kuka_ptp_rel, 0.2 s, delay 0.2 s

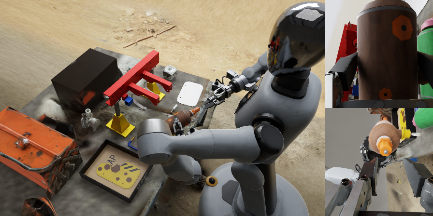R joints -148 5 63 130 129 -8 -30, 282 -84 219, 44 88 -17, -7 -16 -98, 37. L joints 132 53 -32 -128 -3 8 -68, 359 57 196, 57 -80 -18, -33 -2 -94, 76. Camera 40 778 1189, 32 -58 -75, -87 -49 1

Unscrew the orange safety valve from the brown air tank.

R: GRIP(37.9)
L: PTP_REL {A1 -0.25, A2 0.04, A3 0.16, A4 -0.05, A5 0.08, A6 -0.13, A7 0.09}
L: GRIP(34.8)
